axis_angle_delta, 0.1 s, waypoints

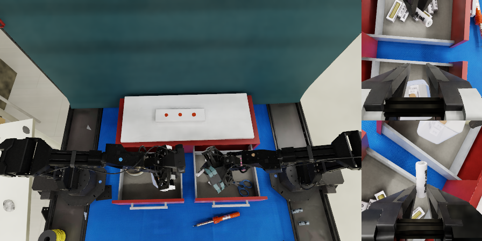R 12 -59 155, -1 61 -79, 80 48 37, 12. L 4 40 194, 1 -57 -82, -100 -8 4, 20. Camera -158 30 1012, 41 0 -91, -2 -100 0

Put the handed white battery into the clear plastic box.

right position: -0.5 0.5 2.1; rotation: 0.50 0.56 -0.66 11.7; gripper: 0.6
left position: -0.5 -1.4 1.7; rotation: -0.97 -0.13 -0.18 7.7; gripper: 1.9
